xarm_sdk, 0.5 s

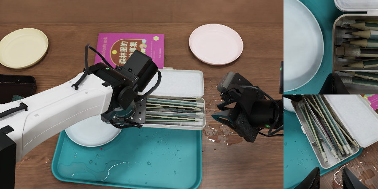R 291 -162 174, 38 61 -70, 86 -51 2, 27. L 316 58 101, 27 0 -96, -4 -100 -1, 2. Camera 1 -14 729, 52 5 -85, 4 -100 -4
right.set_servo_cartesian([291.4, -161.8, 174.1, 178.3, -45.8, 60.8])
right.set_gripper_position(246)
left.set_servo_cartesian([316.5, 58.4, 100.6, -179.3, -15.5, -2.5])
left.set_gripper_position(18)

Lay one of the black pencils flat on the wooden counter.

right.set_servo_cartesian([300.5, -126.8, 165.0, 179.8, -31.9, 79.8])
right.set_gripper_position(237)
left.set_servo_cartesian([312.5, 60.8, 91.1, -178.5, -13.3, -3.5])
left.set_gripper_position(0)
